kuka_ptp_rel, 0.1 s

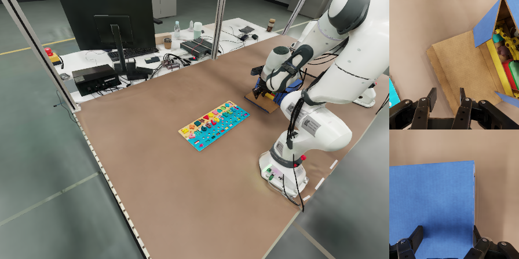R joints 43 11 5 -132 17 152 31, 366 -85 117, -1 23 -97, 4 -97 -23, 80. L joints -107 4 61 -154 -47 169 18, 348 217 87, 14 -27 -95, -35 -91 21, 43. Camera -58 1153 752, 48 -46 -75, -63 -77 8

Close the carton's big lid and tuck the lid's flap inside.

L: PTP_REL {A1 -1.69, A2 0.57, A3 3.20, A4 1.29, A5 6.03, A6 -4.29, A7 -10.46}
L: GRIP(26.7)
